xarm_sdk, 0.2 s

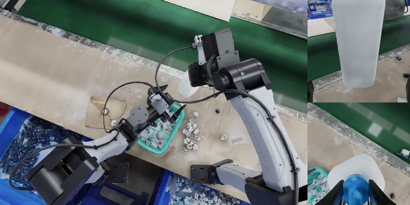R 329 -118 260, 49 12 -86, 23 -97 0, 26. L 277 -51 151, 65 -75 -14, -76 -65 -1, 98. Camera 48 20 814, 30 1 -96, 2 -100 0
right.set_servo_cartesian([328.9, -118.4, 260.2, -179.8, -30.2, 13.1])
right.set_gripper_position(224)
left.set_servo_cartesian([276.7, -51.0, 151.3, -176.0, -81.8, -53.1])
left.set_gripper_position(850)

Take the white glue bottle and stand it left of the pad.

right.set_servo_cartesian([330.3, -119.3, 263.0, -180.3, -30.7, 13.3])
right.set_gripper_position(0)
left.set_servo_cartesian([277.0, -51.4, 150.9, -176.8, -81.8, -52.3])
